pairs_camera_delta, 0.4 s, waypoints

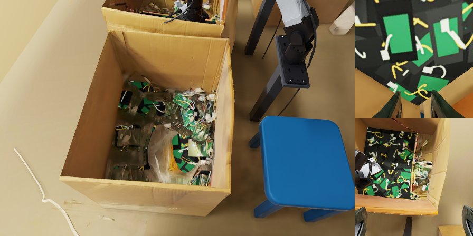R 140 -759 706, -47 38 80, 7 -88 47, 98. L 68 -356 972, 3 47 88, 85 -48 23, 32. Camera 1014, 0 -45 -89

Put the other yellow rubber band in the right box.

R: position x=+0 y=+0 z=+0 | L: position x=-5 y=-38 z=-162 rotation rx=-0.9 ry=-4.7 rz=-5.1 grip=+1
